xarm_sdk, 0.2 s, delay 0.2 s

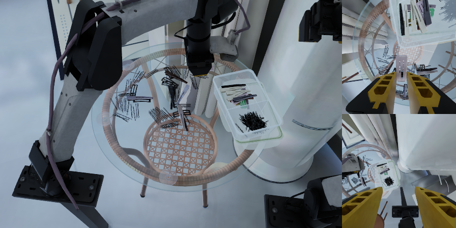R 275 -255 309, 46 -2 -89, 2 -100 3, 60. L 338 -12 116, 9 -9 -99, -98 -20 -7, 17. Camera -199 1 695, 54 7 -84, 12 -99 0
right.set_servo_cartesian([274.9, -255.2, 308.6, 178.2, -27.2, 1.7])
right.set_gripper_position(547)
left.set_servo_cartesian([337.7, -12.2, 115.9, -176.1, -6.0, -78.7])
left.set_gripper_position(156)

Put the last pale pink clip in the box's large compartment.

right.set_servo_cartesian([275.2, -255.1, 308.4, 178.3, -27.2, 1.7])
right.set_gripper_position(543)
left.set_servo_cartesian([327.2, -73.8, 116.1, -174.2, -12.7, -76.6])
left.set_gripper_position(127)
